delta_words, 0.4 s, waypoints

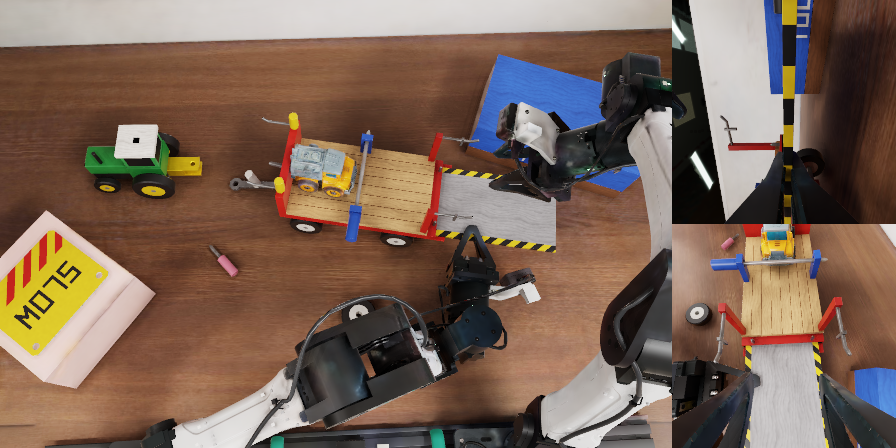R 233 703 355, -67 73 14, 22 1 98, 49. L 218 829 305, 14 1 99, 0 100 -1, 4. Camera 898, 0 93 36, 100 0 0

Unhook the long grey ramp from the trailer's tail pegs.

R right 0 open 1 L left 9 up 1 away 2 cw 1 close 4
